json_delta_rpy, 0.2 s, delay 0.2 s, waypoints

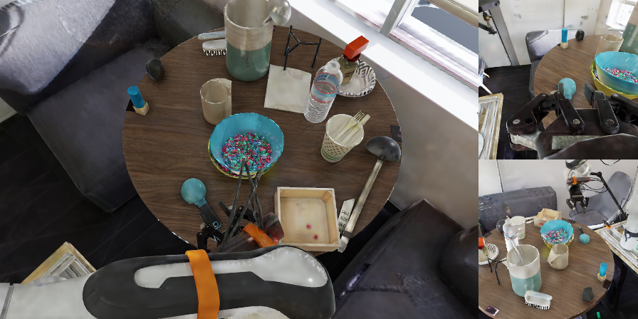R 386 -83 125, 27 86 -43, 96 -30 0, 41. Camera 274 -234 733, 35 27 -90, 63 -78 1

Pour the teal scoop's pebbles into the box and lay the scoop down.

{"arm": {"position": {"x": 1.0, "y": -0.5, "z": 0.2}, "rotation": {"roll": 0.3, "pitch": -0.1, "yaw": 0.2}, "grip": 0.47}}
